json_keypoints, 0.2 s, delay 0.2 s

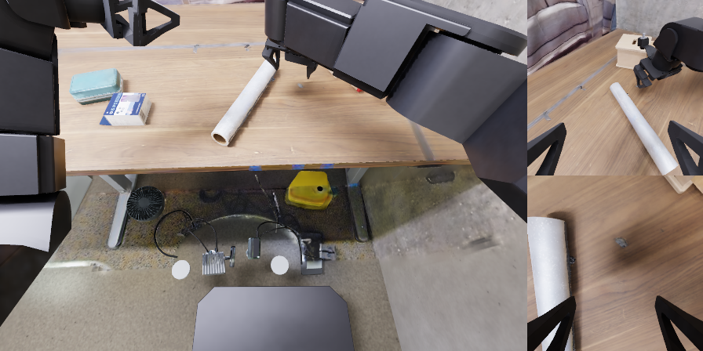R 722 -44 90, 23 -10 -97, -41 -91 0, 78. L 664 206 253, 59 -72 -37, -77 -64 0, 99. Base. Camera 218 28 454, 50 0 -87, 0 -100 -1
{"right": {"points": [695.2, -31.2, 206.1, 742.4, 1.4, 89.9, 702.6, -88.5, 90.0]}, "left": {"points": [592.8, 292.1, 297.4, 617.7, 168.2, 252.8, 709.7, 244.0, 252.9]}, "base": [0.0, 0.0, 0.000]}

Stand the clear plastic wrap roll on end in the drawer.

{"right": {"points": [695.3, -31.3, 206.7, 743.0, 2.1, 90.5, 702.5, -89.2, 90.6]}, "left": {"points": [592.8, 292.3, 297.5, 617.7, 168.5, 252.9, 709.7, 244.3, 253.0]}, "base": [-0.1, 20.2, 0.000]}
